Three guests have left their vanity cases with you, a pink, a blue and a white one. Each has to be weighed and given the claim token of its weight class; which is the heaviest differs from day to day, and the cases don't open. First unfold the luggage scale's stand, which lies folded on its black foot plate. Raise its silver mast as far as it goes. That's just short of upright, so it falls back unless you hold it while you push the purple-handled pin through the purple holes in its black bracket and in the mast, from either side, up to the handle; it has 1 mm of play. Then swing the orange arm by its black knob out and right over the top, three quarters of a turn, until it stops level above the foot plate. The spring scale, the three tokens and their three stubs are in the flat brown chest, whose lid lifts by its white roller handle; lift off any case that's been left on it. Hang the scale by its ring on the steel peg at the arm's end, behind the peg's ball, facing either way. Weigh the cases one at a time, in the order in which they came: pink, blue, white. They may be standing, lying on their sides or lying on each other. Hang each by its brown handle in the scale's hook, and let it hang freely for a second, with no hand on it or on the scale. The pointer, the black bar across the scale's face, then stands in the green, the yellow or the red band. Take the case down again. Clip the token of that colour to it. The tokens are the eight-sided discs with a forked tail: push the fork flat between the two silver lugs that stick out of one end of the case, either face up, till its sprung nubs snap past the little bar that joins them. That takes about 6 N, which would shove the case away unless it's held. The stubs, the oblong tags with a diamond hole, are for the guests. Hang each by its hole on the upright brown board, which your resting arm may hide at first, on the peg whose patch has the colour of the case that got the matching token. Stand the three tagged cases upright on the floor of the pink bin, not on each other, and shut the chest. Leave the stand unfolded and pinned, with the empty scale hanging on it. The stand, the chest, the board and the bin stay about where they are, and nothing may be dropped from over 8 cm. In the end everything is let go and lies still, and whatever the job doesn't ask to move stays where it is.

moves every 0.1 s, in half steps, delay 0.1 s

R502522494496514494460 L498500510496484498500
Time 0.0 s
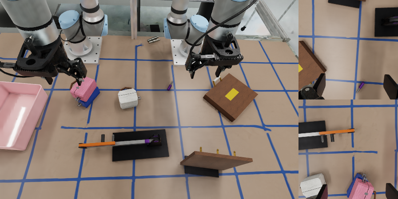C559 R440620335496600495400496499088 L560621349507599490400507495089

R504542486492526488460 L494500520492470496500
R508584474482550478460 L490500538482440490500
R510616464476572470490 L483498554476418486500
R512648456468592462465 L481498566470396482500
R515670450464604456481 L479496576466384480500
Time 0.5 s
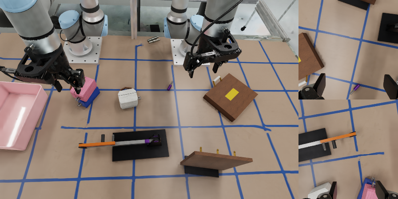C559 R441628332503599489402504517055 L559622352513598487404509473089

R515682446463612452495 L479502580464376478500
R515690444461616448495 L477508582464374476500
R515692444459620448500 L477524584466374474500
R515696444459620446500 L477540584468376472500
R513686448461616448500 L479568584474376470460
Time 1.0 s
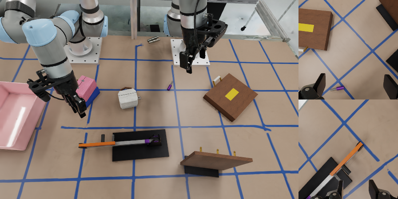C559 R444653324512594467426531560043 L556623363532594485435510425089

R513678452463610450500 L479592586480376468460
R510648462468592458500 L479624584488380466460
R508622470474576466500 L479648584494382464490
R506582482482550476500 L479668580502388464463
R504550490488532486500 L479680576506394466478
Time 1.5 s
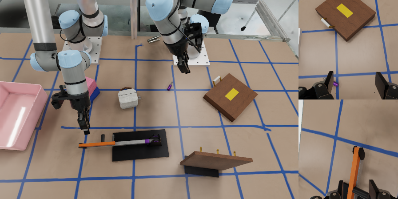C559 R445681315508581442481558579043 L552638376552585507501507400061

R502528496494516492500 L479688574510398466492
R500514498498508496500 L479692572512402468500
R500506500 L479694572512402468500
L479694572512404470500
L479686568512408470500
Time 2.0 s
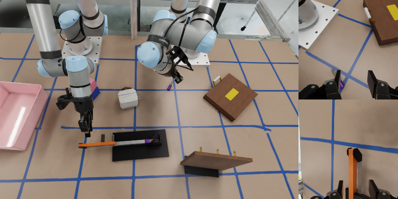C559 R446685314506579439493562578043 L549666387553575539553507416045

L479678564512412472500
L483648554510426476500
L486622544508438482500
L490582530506458488500
L494552518504474492500
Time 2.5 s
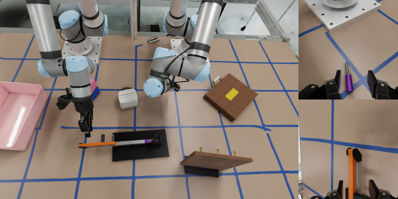C559 R446686314506579439493561579043 L546691396540566563584502445045

L496528510502486496500
L498514504502494498500
L500508502
L500504502
hold
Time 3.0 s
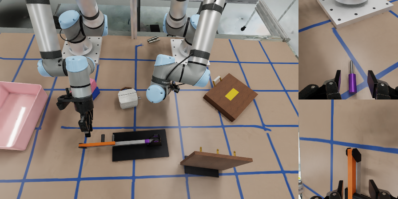C559 R446686314506579439493561579043 L546695398536564568588500452045

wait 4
R500516486 L500518500498496500500
R502534474 L500538500498494500500
R504562454 L500556500498492500500
R505584438 L500568502500490500500
R505588434 L502564504500492500500
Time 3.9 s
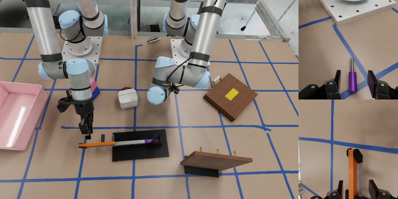C559 R446689312506579439493561579043 L546699398535564568589500454045

R505586436 L502558506
R505576444 L504550508
R503566452 L504546510
R502548466 L504532508
R500532478 L502522506
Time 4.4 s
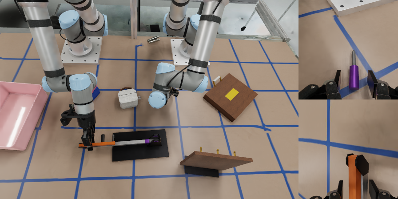C559 R447699303506579439493561579043 L546707399533564569590500457045

R502494482498496502500 L502512504500500500460
R502462482496490506500 L500506502500500500460
R508412488494482512500 L500504500500500500460
R514370494490474516500
R528336500488466522500 L500500500500500500462
